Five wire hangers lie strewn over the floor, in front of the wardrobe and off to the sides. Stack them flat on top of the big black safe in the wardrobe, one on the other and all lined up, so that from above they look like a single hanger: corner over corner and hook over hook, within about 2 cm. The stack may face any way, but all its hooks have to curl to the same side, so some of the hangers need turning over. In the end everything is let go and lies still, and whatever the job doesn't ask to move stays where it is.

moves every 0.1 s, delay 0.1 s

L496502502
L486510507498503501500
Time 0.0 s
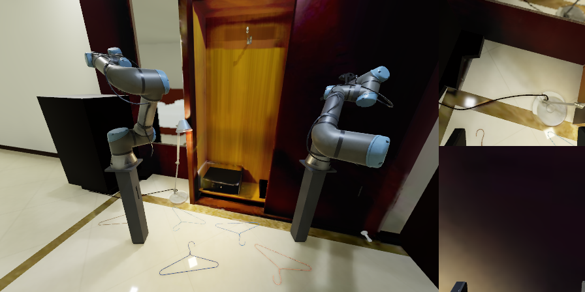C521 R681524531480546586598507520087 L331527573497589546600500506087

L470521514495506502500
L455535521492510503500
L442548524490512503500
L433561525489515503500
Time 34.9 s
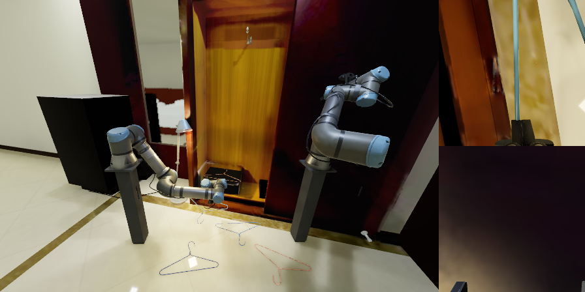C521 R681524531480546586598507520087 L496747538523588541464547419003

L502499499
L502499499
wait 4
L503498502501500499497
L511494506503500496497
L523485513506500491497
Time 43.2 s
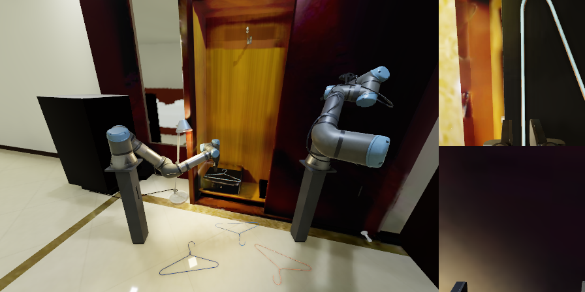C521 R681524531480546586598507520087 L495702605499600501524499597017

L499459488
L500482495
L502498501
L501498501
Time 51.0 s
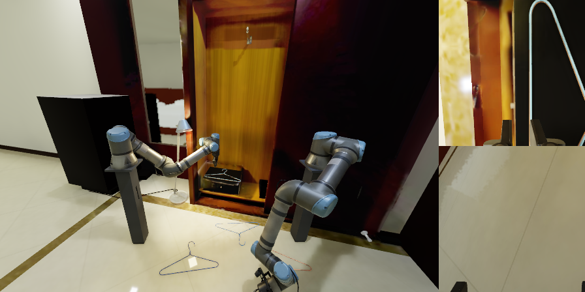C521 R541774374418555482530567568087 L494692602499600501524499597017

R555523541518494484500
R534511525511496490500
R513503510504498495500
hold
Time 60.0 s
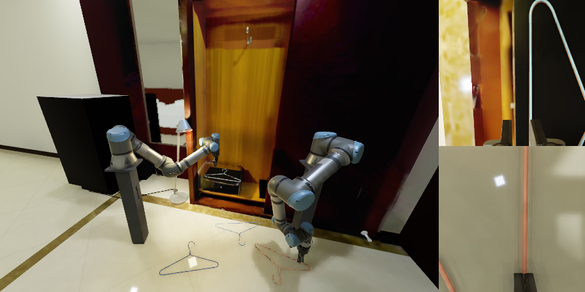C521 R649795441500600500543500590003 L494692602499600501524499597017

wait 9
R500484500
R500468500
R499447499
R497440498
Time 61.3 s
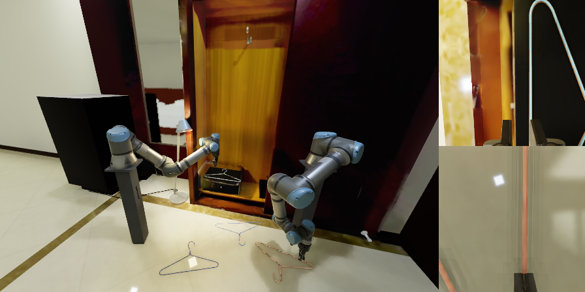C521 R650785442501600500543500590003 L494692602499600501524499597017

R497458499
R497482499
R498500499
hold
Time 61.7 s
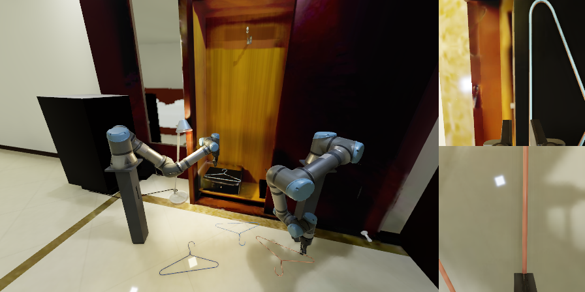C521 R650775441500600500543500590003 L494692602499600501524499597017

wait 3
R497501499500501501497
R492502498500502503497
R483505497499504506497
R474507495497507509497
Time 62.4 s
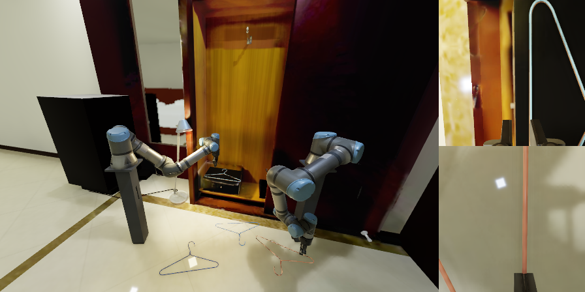C521 R647775441497600500545502589003 L494692602499600501524499597017

R466508494496509511497
R459508494495512514497
R452508495495514516497
R443506494493516519497
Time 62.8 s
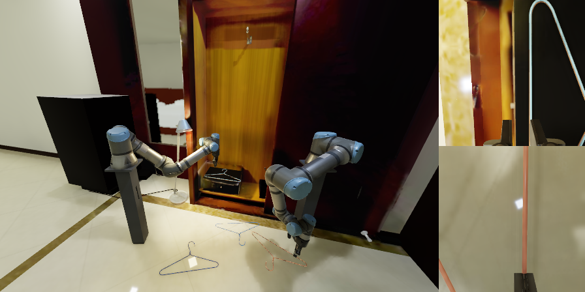C521 R633778438480598495555516582003 L494692602499600501524499597017

R438503495492517520497
R433499497491518522497
R429494500489520523497
R425488502488521524497
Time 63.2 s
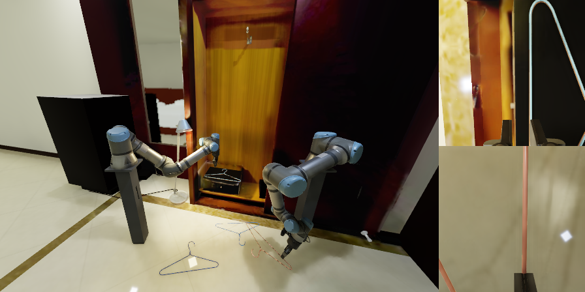C521 R608778437452588492564541565003 L494692602499600501524499597017

R423481505486522525497
R424474508485522526497
R421466512483522528497
R424460516482521529497
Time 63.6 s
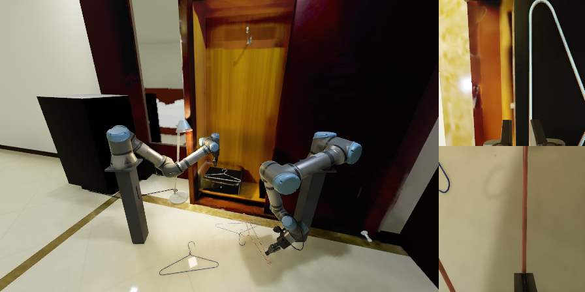C521 R580769439424565494560572536003 L494692602499600501524499597017

R429454521481521529497
R435449524480520529497
R442444528480518529497
R447440531480516530497
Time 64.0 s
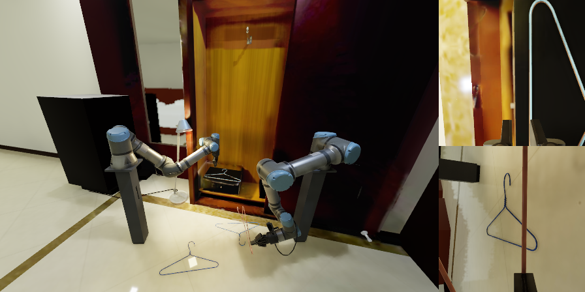C521 R555751447406532504533595502003 L494692602499600501524499597017

R455438533480515530497
R464438535480514530497
R472439535481512529497
R479440536482510528497
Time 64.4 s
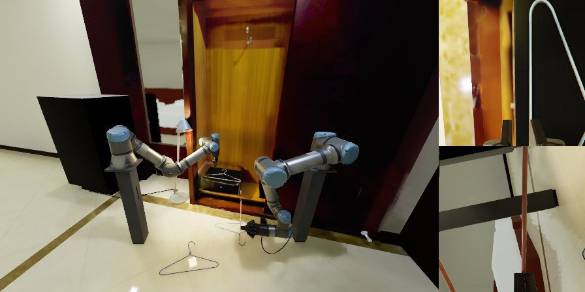C521 R540728459402497518493597475003 L494692602499600501524499597017

R486443534483508527497
R492446533484506526497
R497451530486505524497
R501456528488504521497
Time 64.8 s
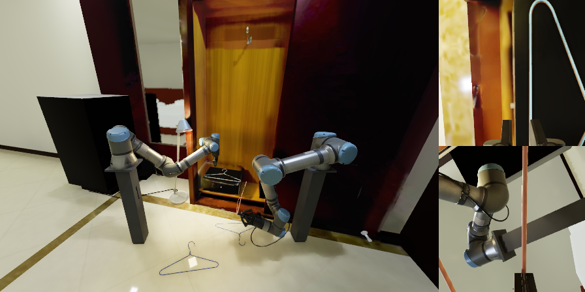C521 R535707471409470529460581458003 L494692602499600501524499597017

R504463524490503519497
R504469521491502516497
R504475516493501513497
R504483512495501509497
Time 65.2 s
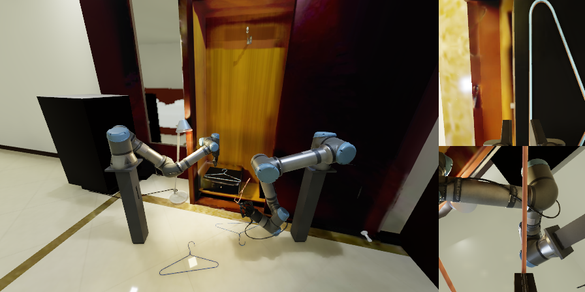C521 R537695479418456537443565451003 L494692602499600501524499597017

R502488507497501506497
R501495503499501503497
hold
hold
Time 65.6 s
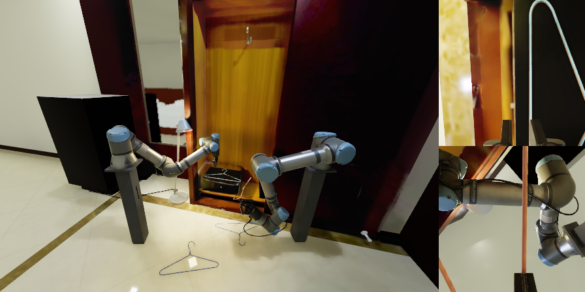C521 R537692481421452538439561450003 L494692602499600501524499597017

hold
hold
R497494503500500505497
R491478510499502517497
R488458520499504533497
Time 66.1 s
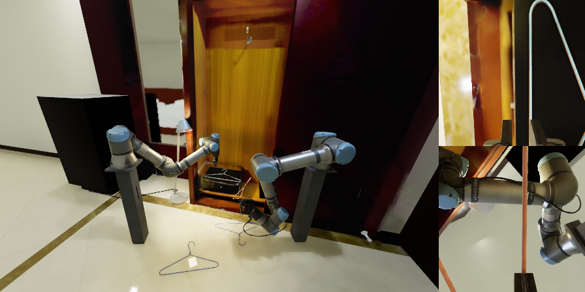C521 R536689482425446539434556450003 L494692602499600501524499597017

R495446527499505545497
R507446529500505548497
R517457525501505543497
R517474516501504529497
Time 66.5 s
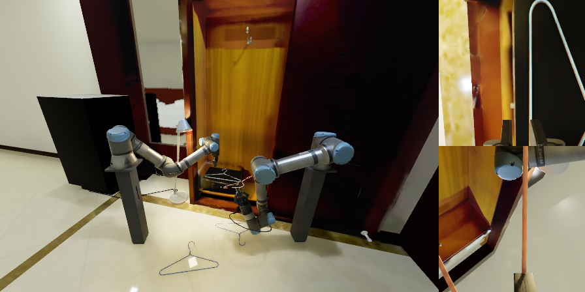C521 R537670491468415543411510455003 L494692602499600501524499597017

R510490508500502513497
R503498502
hold
hold
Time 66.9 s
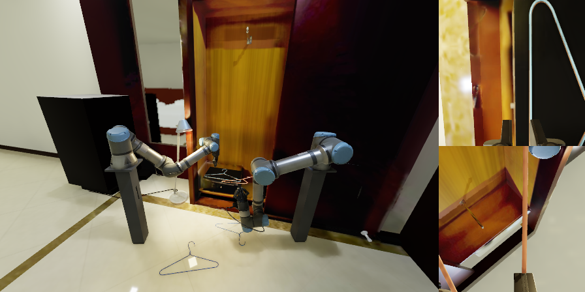C521 R539668493479412543410500456003 L494692602499600501524499597017

hold
L506497490498503499500
L522490464495512495500
L542479426490524489500
L556468392486535484500
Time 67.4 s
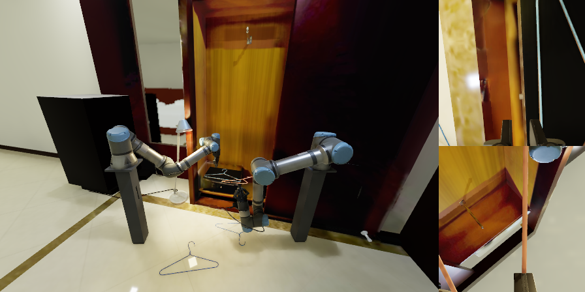C521 R539668493479412543410500456003 L502688590505600495537502593017

L555463369483541482500
L548457362483542480500
L535456369485539480500
L522461392488532482500
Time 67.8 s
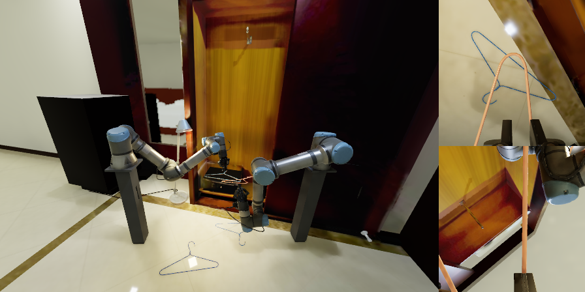C521 R539668493479412543410500456003 L520672542520593468579504561017

L511474429492521488500
L504489468496509495500
L500499492
L499501499
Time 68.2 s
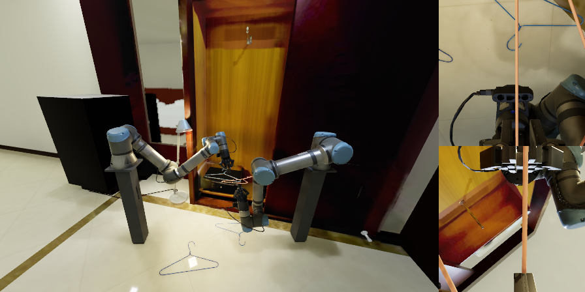C521 R539668493479412543410500456003 L523666525523588458589499546017

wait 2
L505519491
L514552475
L517566469
L510543479
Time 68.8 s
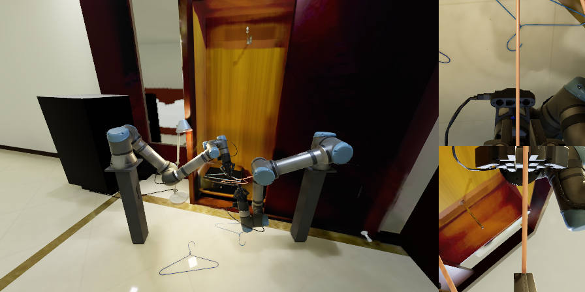C521 R539668493479412543410500456003 L527680518523588458589499546017

L503514494
hold
hold
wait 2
L500500500500501500483
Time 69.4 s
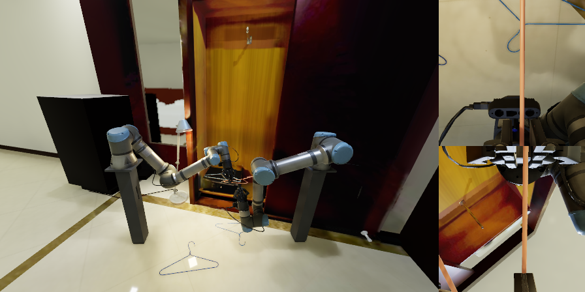C521 R539668493479412543410500456003 L528683516523588458589499546017

L500500500500501500483
L500499500500501500484
hold
hold
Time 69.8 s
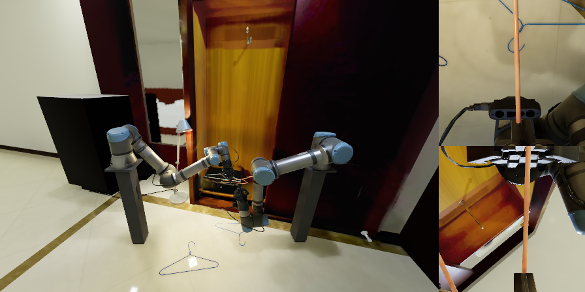C521 R539668493479412543410500456003 L528683516522588458589499545003

hold
hold
R500501501500500500514
R500501501500500500514
R500501501500500500514
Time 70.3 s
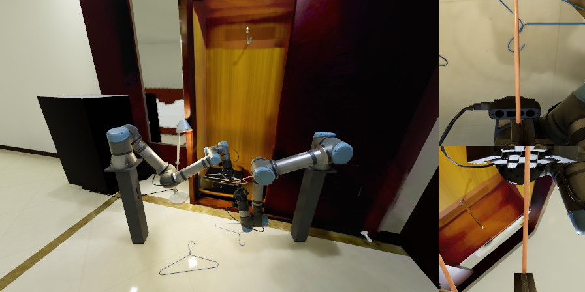C521 R539667493479412543410500456013 L528683516522588457589499545003

hold
hold
hold
R501508497
R504524488
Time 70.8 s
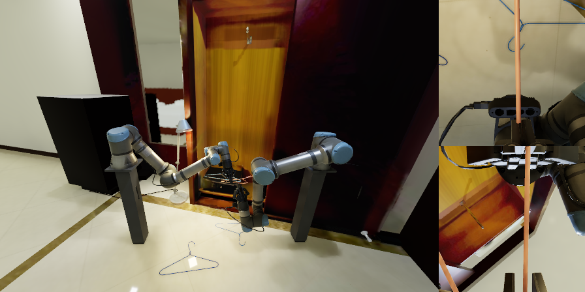C521 R539668493479412543410500456017 L528683516522588457589499545003

R508544478
R514555473
R516552475
R514536482
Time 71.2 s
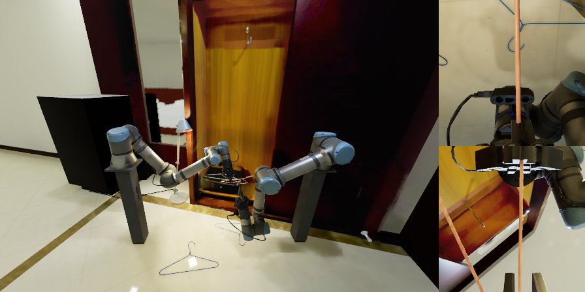C521 R543685485479412543410500456017 L528683516522588458589499545003

R507517491
R502504497
hold
hold
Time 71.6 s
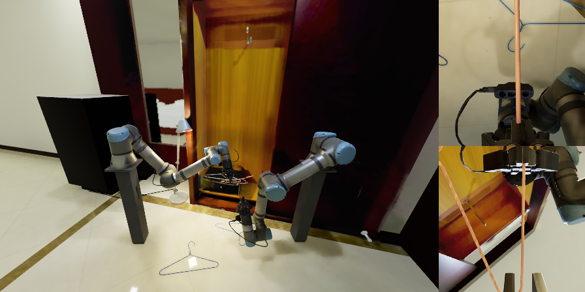C521 R545689483479412543410500456017 L528683516522588458589499545003

hold
L501505510501497501497
L504516537503490505497
L506531575507480511497
L503542611510471516497
L493548633513465518497
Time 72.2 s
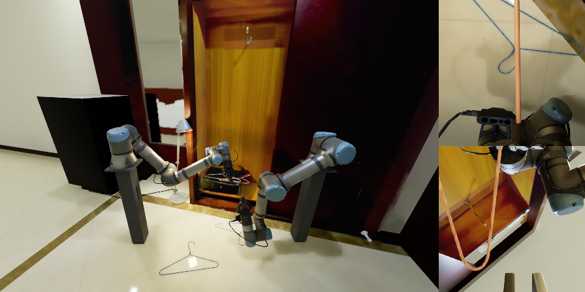C521 R545689483479412543410500456017 L529693539519593469578505563003

L480549643514462519497
L467545639514463518497
L460537625512466516497
L460527599510473513497
